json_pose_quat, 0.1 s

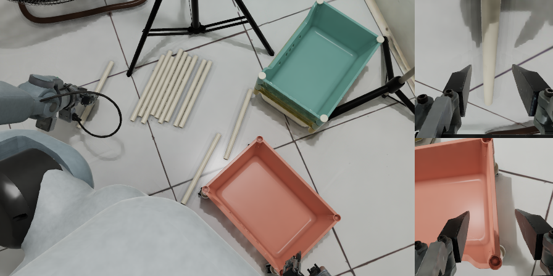R 218 -198 220, 56 6 -83, -8 -99 -12, 50. L 167 587 39, 40 14 -91, -35 94 0, 43. Camera 109 28 1209, 17 16 -97, 68 -73 0
{"right": {"position": [0.218, -0.198, 0.220], "rotation": [0.048, -0.955, 0.054, -0.288], "gripper": 0.050}, "left": {"position": [0.167, 0.587, 0.039], "rotation": [0.214, -0.171, 0.961, 0.036], "gripper": 0.043}}

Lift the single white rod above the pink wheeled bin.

{"right": {"rotation": [0.048, -0.955, 0.053, -0.289]}, "left": {"position": [0.170, 0.588, 0.033], "gripper": 0.042}}
